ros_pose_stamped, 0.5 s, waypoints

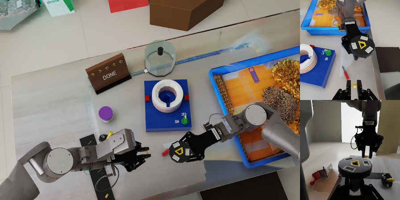R 271 -95 165, -15 99 1, 99 15 1, 20. L 300 -7 196, -8 -82 -57, -100 7 3, 12. Camera 160 26 985, 34 -11 -93, -31 -95 0
right_pose: {position: {x: 0.2713, y: -0.0952, z: 0.1655}, orientation: {x: -0.458, y: -0.536, z: -0.463, w: 0.537}}
right_gripper: {position: 0.0199}
left_pose: {position: {x: 0.3005, y: -0.0071, z: 0.1956}, orientation: {x: 0.608, y: -0.645, z: 0.304, w: 0.348}}
left_gripper: {position: 0.0121}

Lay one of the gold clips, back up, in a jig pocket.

right_pose: {position: {x: 0.2713, y: -0.0950, z: 0.1657}, orientation: {x: -0.458, y: -0.536, z: -0.463, w: 0.536}}
right_gripper: {position: 0.0000}
left_pose: {position: {x: 0.2927, y: -0.0422, z: 0.2439}, orientation: {x: 0.472, y: -0.644, z: 0.358, w: 0.484}}
left_gripper: {position: 0.0045}
